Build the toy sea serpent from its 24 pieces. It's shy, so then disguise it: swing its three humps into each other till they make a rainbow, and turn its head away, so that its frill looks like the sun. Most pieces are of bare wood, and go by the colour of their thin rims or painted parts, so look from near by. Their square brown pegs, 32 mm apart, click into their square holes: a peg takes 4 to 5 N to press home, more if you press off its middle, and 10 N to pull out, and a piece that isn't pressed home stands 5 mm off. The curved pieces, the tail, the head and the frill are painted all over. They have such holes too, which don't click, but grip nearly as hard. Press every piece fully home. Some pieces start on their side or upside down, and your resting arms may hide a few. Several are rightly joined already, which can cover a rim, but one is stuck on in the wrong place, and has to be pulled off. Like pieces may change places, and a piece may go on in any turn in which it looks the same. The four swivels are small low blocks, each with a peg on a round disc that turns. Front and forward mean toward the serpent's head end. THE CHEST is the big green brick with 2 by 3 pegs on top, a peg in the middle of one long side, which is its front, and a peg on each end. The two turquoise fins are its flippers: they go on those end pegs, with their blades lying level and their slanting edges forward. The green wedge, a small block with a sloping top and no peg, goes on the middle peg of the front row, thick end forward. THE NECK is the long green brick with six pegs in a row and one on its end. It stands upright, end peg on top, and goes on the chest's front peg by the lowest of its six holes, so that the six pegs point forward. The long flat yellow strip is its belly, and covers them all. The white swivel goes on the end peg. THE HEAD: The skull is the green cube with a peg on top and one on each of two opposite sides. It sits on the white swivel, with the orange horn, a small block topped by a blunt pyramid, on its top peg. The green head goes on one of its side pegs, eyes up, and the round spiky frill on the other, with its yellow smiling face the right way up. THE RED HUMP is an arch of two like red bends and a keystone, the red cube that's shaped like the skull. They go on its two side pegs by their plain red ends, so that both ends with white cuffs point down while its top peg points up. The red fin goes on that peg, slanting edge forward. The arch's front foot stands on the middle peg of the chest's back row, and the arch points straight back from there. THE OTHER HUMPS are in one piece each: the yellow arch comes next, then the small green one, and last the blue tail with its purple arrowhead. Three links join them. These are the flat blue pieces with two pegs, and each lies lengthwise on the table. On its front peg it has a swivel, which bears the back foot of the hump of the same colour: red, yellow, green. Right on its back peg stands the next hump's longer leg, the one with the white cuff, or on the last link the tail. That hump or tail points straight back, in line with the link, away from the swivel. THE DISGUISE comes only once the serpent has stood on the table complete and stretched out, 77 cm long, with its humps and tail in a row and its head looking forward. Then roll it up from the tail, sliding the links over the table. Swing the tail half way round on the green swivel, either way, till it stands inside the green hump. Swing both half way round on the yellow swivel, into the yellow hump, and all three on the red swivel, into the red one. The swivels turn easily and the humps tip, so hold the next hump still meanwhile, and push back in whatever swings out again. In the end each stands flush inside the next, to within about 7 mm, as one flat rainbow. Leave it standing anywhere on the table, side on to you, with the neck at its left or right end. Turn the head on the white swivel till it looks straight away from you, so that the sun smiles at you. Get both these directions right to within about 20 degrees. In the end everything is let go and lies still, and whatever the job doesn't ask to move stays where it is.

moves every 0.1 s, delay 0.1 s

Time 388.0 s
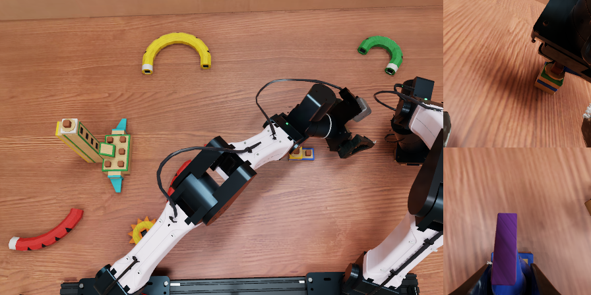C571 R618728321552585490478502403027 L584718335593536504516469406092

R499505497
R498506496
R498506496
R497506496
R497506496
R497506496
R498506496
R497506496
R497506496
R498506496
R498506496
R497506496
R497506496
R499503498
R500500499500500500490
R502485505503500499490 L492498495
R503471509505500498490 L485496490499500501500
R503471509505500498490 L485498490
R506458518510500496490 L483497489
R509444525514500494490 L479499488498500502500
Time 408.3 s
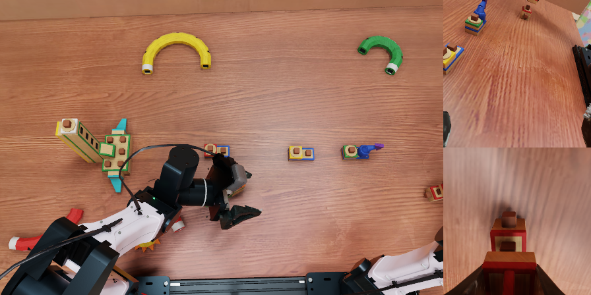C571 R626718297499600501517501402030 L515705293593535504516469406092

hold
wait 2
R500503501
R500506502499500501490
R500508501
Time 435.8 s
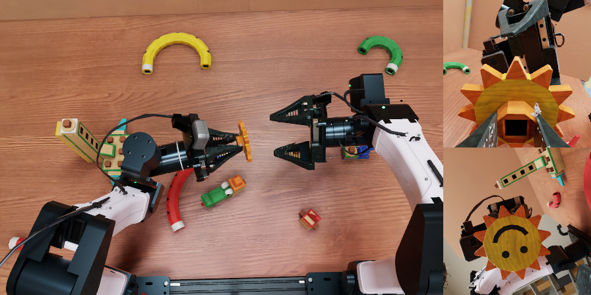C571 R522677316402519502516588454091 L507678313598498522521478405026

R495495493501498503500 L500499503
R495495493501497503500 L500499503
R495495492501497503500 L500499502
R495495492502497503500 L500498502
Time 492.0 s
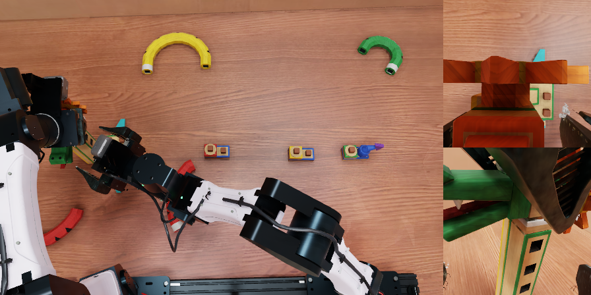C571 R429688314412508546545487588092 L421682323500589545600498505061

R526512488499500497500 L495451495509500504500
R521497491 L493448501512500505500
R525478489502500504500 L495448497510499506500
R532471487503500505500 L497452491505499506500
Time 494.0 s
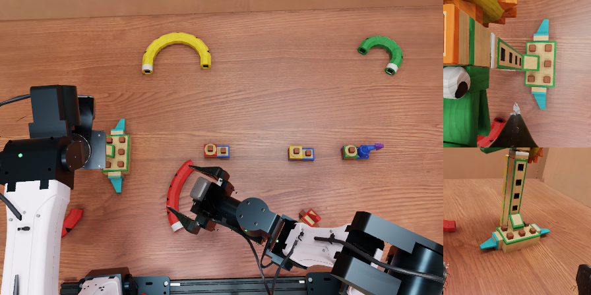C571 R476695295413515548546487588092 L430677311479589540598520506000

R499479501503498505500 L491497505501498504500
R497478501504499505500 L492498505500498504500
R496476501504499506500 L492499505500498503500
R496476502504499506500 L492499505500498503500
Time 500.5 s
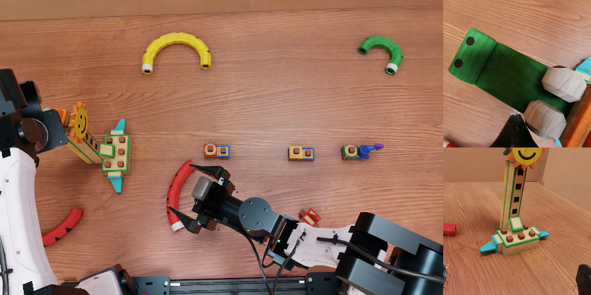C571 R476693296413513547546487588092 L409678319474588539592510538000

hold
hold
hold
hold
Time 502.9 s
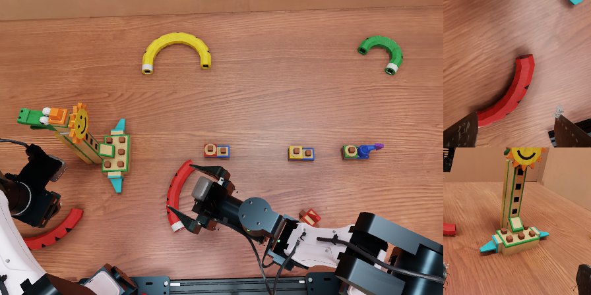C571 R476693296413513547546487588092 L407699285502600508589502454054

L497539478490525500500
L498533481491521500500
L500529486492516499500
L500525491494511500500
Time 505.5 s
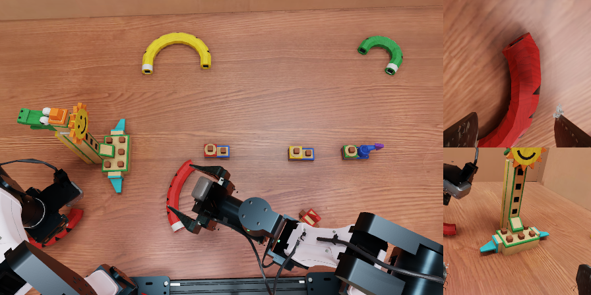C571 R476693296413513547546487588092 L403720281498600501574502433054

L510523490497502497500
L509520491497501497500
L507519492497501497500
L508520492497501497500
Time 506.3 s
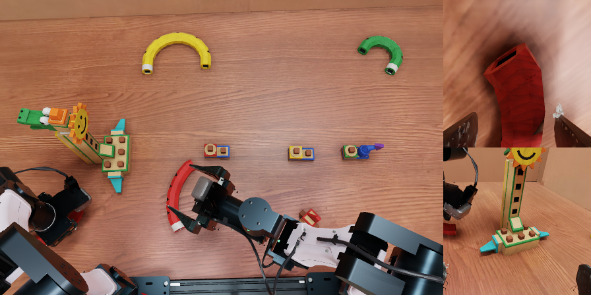C571 R476693296413513547546487588092 L404729281499600501573501431054

L506511493
L505508494
L504505495498500498500
L504504495
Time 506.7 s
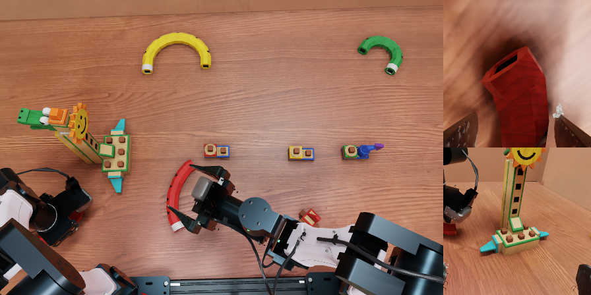C571 R476693296413513547546487588092 L404731281499600501573501431054

L503503496
L503503496
L503503496
L503503496
L503503496
L503502496
L503502496
L503502496
L503502497
L503502497
L503502496
L503502497
L503502497
L504502496
L505503495
L505503495
L505503495
L504502496
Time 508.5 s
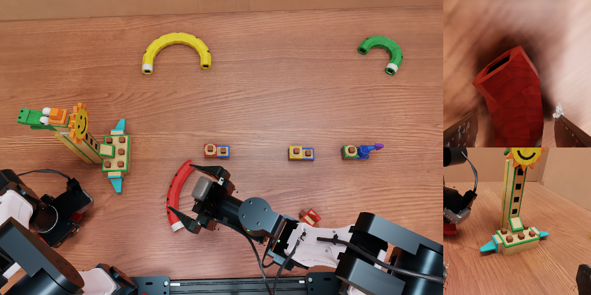C571 R476693296413513547546487588092 L404732280500600500573500431054

L504502496
L502501498
L500500500
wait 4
L500499500500500500460
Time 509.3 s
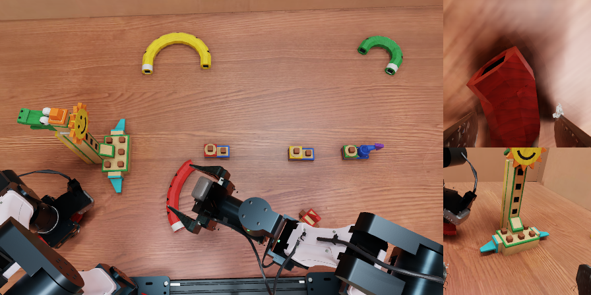C571 R476693296413513547546487588092 L405732280501600499573499431054

L500499500500500500460
L500499500500500501467
L500499500500500500473
L500499500500500500473
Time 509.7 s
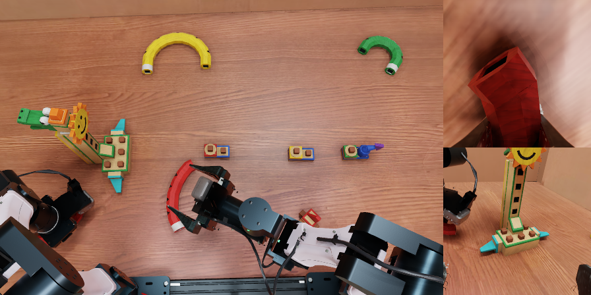C571 R476693296413513547546487588092 L405732280500600499573499431028

L500499500500500500473
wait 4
R509497503498503499500 L497487503502500502490
R517494506497505498500 L494474507503500504490
R524489509496507498500 L489462511506500506490
R528490510495509498500 L483456517508500508490
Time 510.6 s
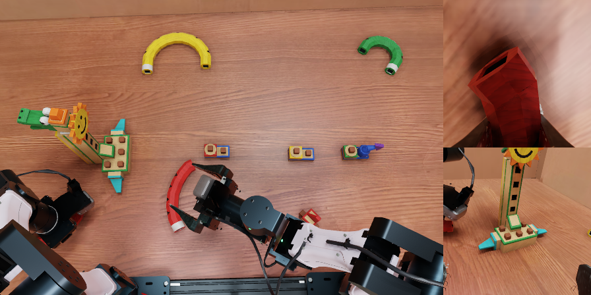C571 R478692296414516549547487587092 L405729279501600499572498431028

R529486512495510498500 L497462514506499506490
R529480515495511500500 L512470510505499504490
R528473518496512501500 L523474507504498502490
R525466520497512503500 L526475508504497501490
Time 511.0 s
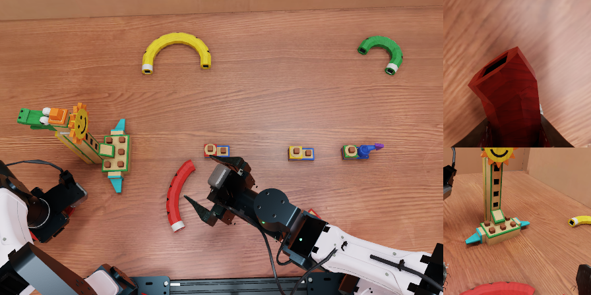C571 R488686300420523556555490583092 L407717282497600503572504430029

R524464520498512503500 L531483505502496500490
R526465519498512503500 L535490503502495499490
R528471517497512502500 L539496500501494499490
R529473517496512501500 L544501494499493497490
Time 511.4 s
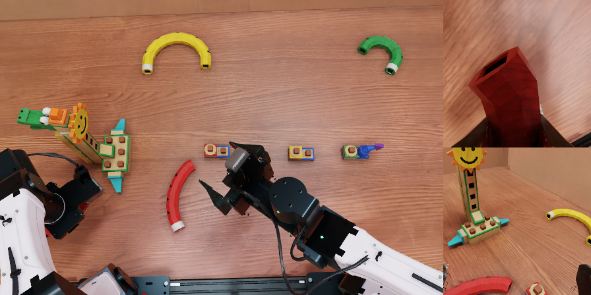C571 R496679304427526563563492577092 L416713283497600504571505430029

R531471518496513501500 L547502494498492497490
R533468519496513501500 L546500497500491497490
R534467519497514501500 L546499500501491498490
R525473515498510501500 L534500498500490498490
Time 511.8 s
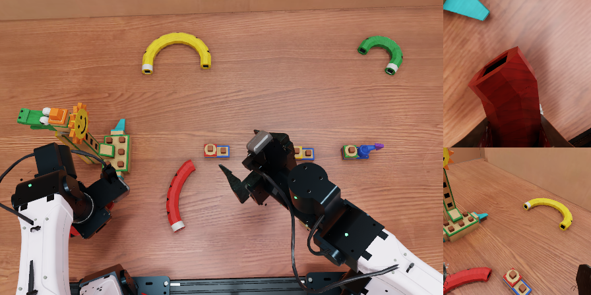C571 R507672309436533570572494569092 L430712283498600503571503429029

R522476513498509501500 L532500499500490498490
R524479513497509500500 L533500499500491498490
R527476514497510500500 L538499501501492498490
R527472514497510500500 L538498501501491498490
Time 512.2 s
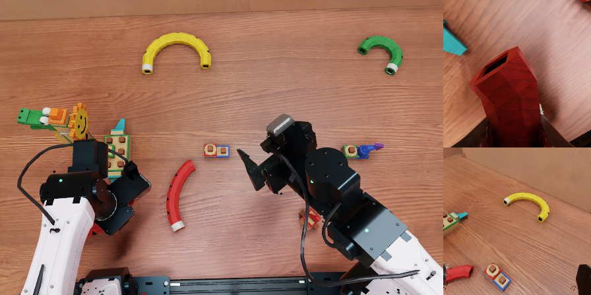C571 R516667313446537575580495560092 L442712284499600503572503431029

R526474515497510500500 L538496503501490497490
R525477515496509500500 L539495506502490497490
R524482516495509499500 L540493509502490497490
R523485517494509498500 L541492512503490497490
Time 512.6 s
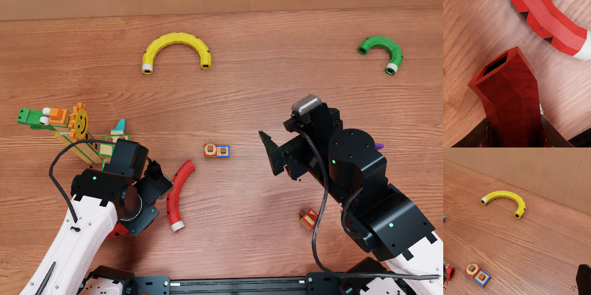C571 R526659317456542580586495550092 L454712284500600503574502433029

R523484517494509498500 L542493512503490497490
R525482516495509498500 L542495509502491497490
R525480516496509498500 L541497507502491497490
R525481516496508498500 L541497506502492497490
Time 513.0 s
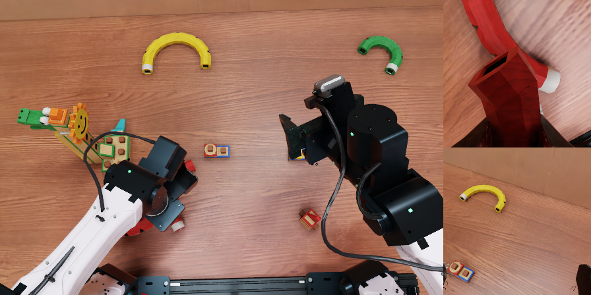C571 R536654322467548581592496540092 L467711286501600503576501435029

R525482516496508498500 L541497506502492497490
R525483516495508497500 L541497506502492497490
R525482516495508497500 L541498506502492497490
R526482517496508497500 L541499506501493497490
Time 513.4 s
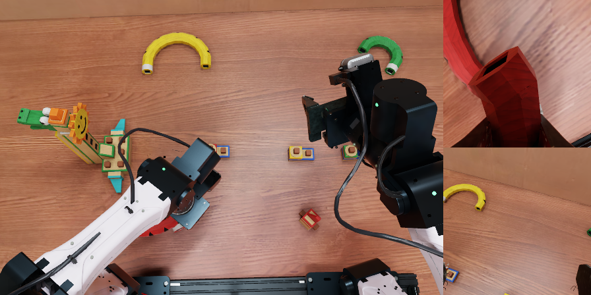C571 R545648325477554581595495529092 L479712287502600504578501437029

R517490511497504498500 L544500506501493498490
R507499505 L546501505501493498490
R501505500 L548502505502493497490
R500506499 L538501504502494497490
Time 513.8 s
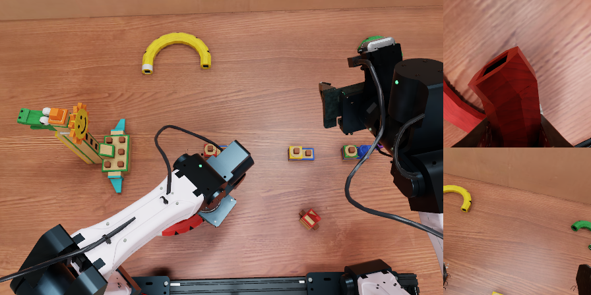C571 R551644328483556581597495524092 L492713288502600503580500440029

R500506500 L538502504501494498490
R500506500 L541504504501494498490
R500506500 L547507504501495498490
R500506500 L537506502501495498490
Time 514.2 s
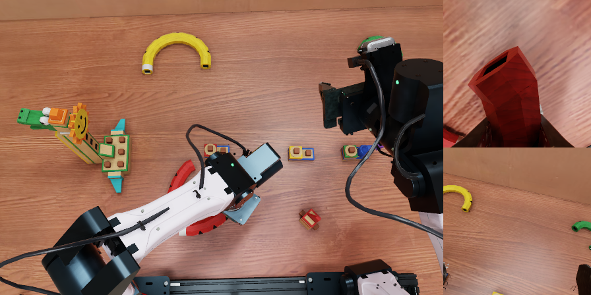C571 R551644328483556581597495524092 L506715289503600503582500442029

R501506500 L534512502501495498490
R500506500 L534517503501495498490
R500506500 L535522502501496499490
R500506500 L524515500501497499490
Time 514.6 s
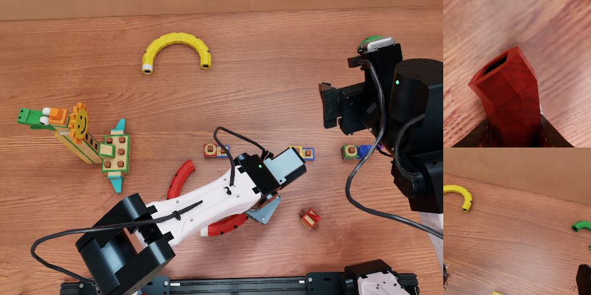C571 R551644328483556581597495524092 L515720290503600503583499444029

R500506500 L512514499501497500490
R500506500 L504514499
R500506500 L501517497500498501490
R501506500 L495520494499499503490
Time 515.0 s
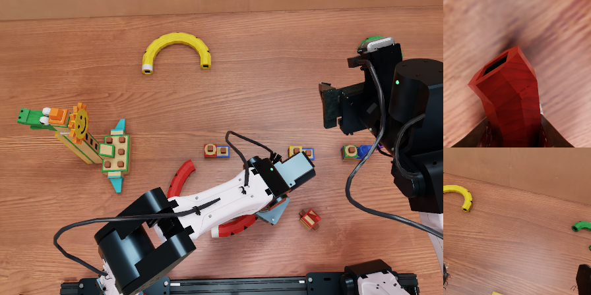C571 R551644328483556581597494525092 L519725290505600504584498446028

R501506500 L492520492498499504490
R500506500 L493518492499499504490
R500506500 L494515493499499503490
R500506500 L494515493
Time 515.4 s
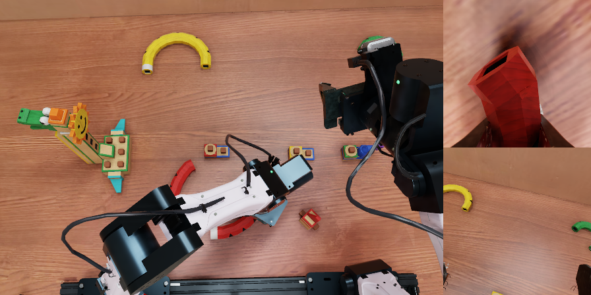C571 R551644328482556581597494525092 L518729290503600503584499446028

R500505500 L494515493499500503490
R500505500 L495511494
R500505500 L497507495500500502490
R500505500 L498505496
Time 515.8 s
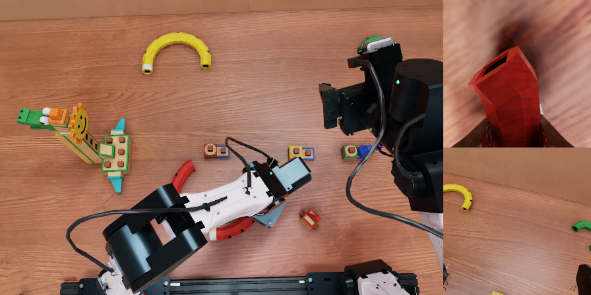C571 R551644328482556581597494525092 L518731289502600502584500446028

R500505500 L498505496
R500505500 L498505496
R500505500 L498505496
R500504500 L498505495
R500502500 L498505496
L497505496
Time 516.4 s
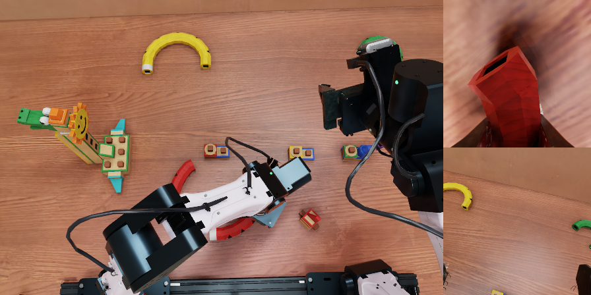C571 R551645328483557580597494525092 L518731289502600502584500446028

L498505496
L498505496
L497505496
L498505496
L498505496
L498505496
L498505495
L498505495500500500490
L497507493
L497509491
L496508491
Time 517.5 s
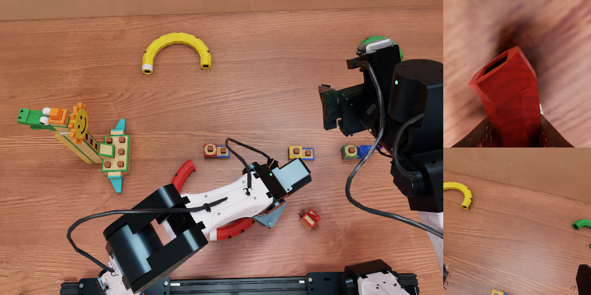C571 R551645328483557580597494525092 L518732289503600503584500446029

L495508490
L496504493
L497501495
L497501495
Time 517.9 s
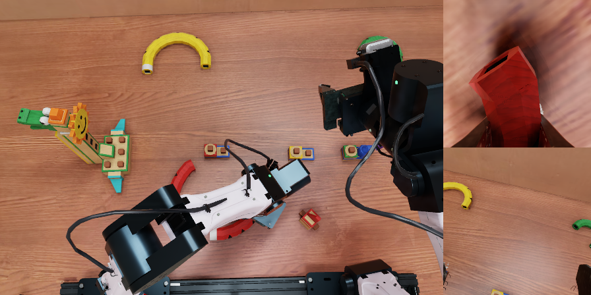C571 R551645328483557580597494525092 L518732289503600504584499446028

L498502495
L498502496
L498501495
L498501495
L498502496
L498502496
L498501496
L498501495
L498502496
L498502496
L498501496
L498502496
L499501498
L500500500500500500490
L501500500500500500532
L500500499500500500532
L500500499500500500524
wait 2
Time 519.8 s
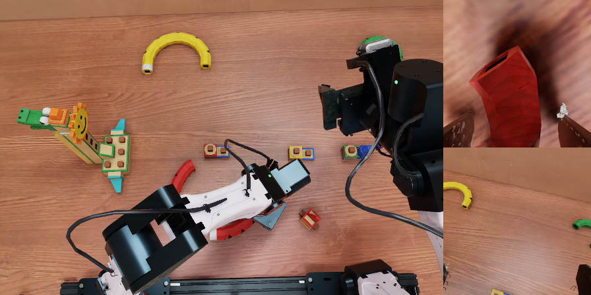C571 R551645328483557580597494525092 L518732289503600504584499446059

hold
L503488500501500499500
L506476502502500497500
L510464505503500495500
L516453509505500492500
L504452505505500493500
L487458500503500496500
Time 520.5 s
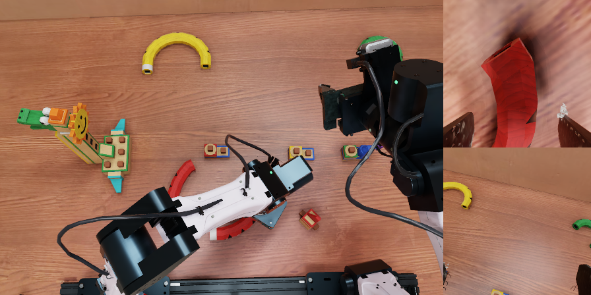C571 R551645328483557580597494525092 L518725289503600504584499446059

L476466495
L466478496501500499500
L457490496500500501500
L453495497
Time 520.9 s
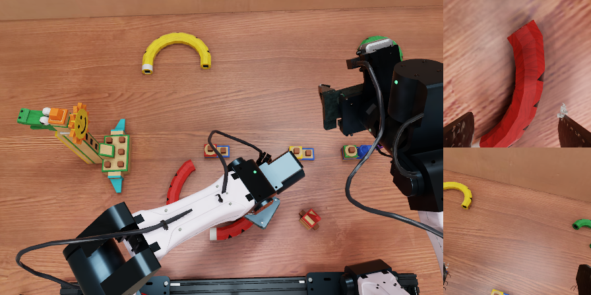C571 R551646328483557580597494525092 L509716288505600506585498447059

L467496497
R488500506498504500462 L467495498
R476500512497507501462 L463495498
R469496517496510502481 L457495498500502500500
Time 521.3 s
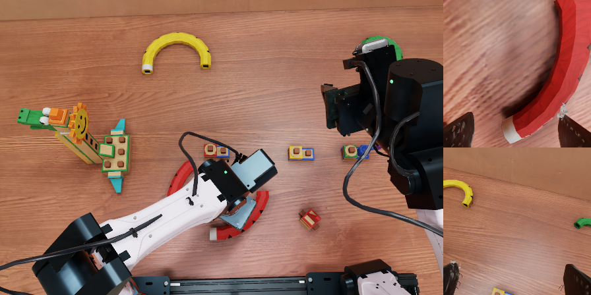C571 R546649329482561577596495526055 L497716287503600505585500447059

R470493513498516504500 L457494497
R471494508499519505500 L456495496500503500500
R472499504499521505500 L457496496500503500500
R477505499499523505500 L459496496500504500500
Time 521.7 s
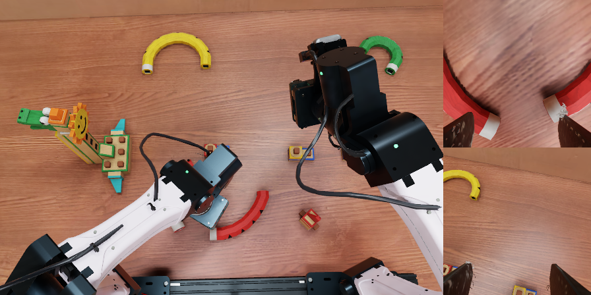C571 R533653331489568573598497518055 L483714287503600506586500449059

R481510494499523505500 L460497495500504500500
R483512490499523505500 L461497495499504500500
R489505494501519505500 L472497495499504499500
R491508493502517504500 L475498495499505499500
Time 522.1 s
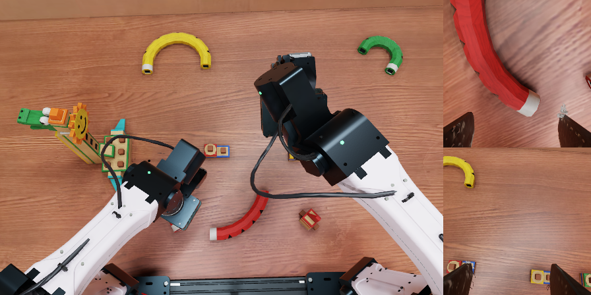C571 R526661327500573568600497504055 L471713287502600506586501449059

R492511490501516503500 L474498494499505499500
R491520484499516501500 L470498494500504499500
R491529483497516500500 L469498494500504499500
R489532481497517501500 L466498494500504499500
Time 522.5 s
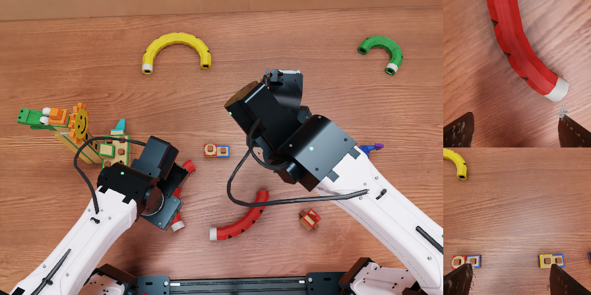C571 R521668321508577564599497490055 L460712287502600506586501449059

R488531479498518502500 L464498494499505499500
R487530478499519502500 L462498494499506499500
R492520486501515502500 L475499494499507499500
R494520486502515503500 L490500495499507499500
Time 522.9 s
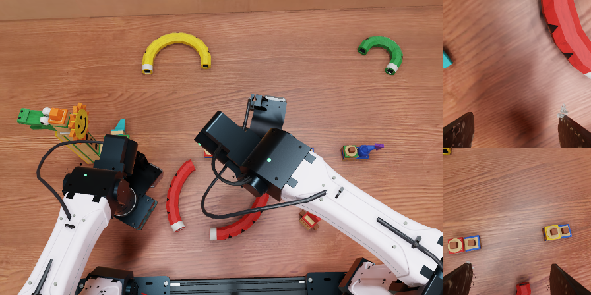C571 R517678314516581557598496479055 L449711287502600505587501451059

R495522482501514502500 L500500496499506499500
R493529475500515501500 L501500498499503498500
R495522483501512501500 L501500498
R498522482501512501500 L501500498
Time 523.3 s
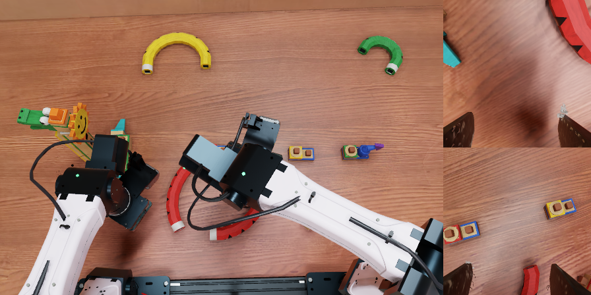C571 R514686307521582553595496468055 L447711287501600506584502446059

R499523478500511501500 L502500497
R498530472499511501500 L502500497
R499524479500509501500 L502500498
R501523478500510501500 L501500498
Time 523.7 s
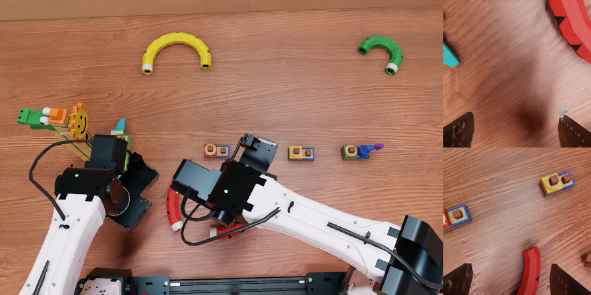C571 R514694300525584549591496460055 L447711287502600505584501446059

R501524475500510502500
R501530469499510501500
R501523478500508501500
R503524479500508502500
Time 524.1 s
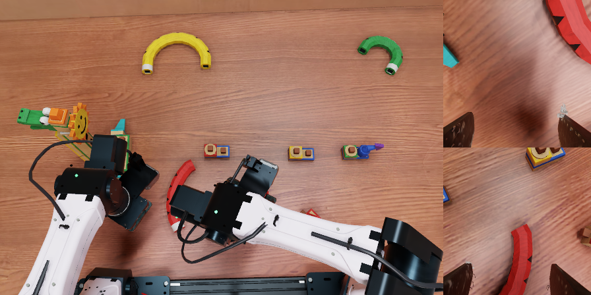C571 R514702291529585544588494453055 L447711287503600505584500446059

R504527478501508502500
R505530474500507501500
R503523480500506501500
R504521489501505501500
